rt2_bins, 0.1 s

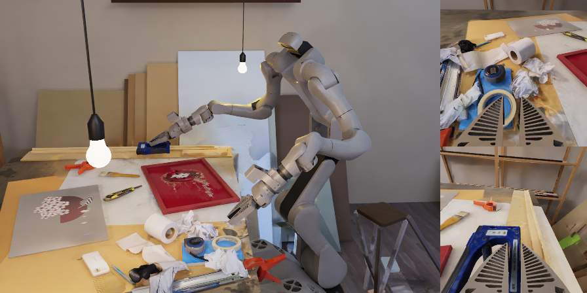R 584 -490 82, 84 -24 -48, -23 -97 7, 22. L 488 464 100, 69 -21 -70, -29 -96 0, 31. Camera 982 1685 855, -32 -88 -34, -94 34 0

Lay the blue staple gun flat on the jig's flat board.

0 129 121 124 129 128 127 255 128 128 128 128 128 128 187
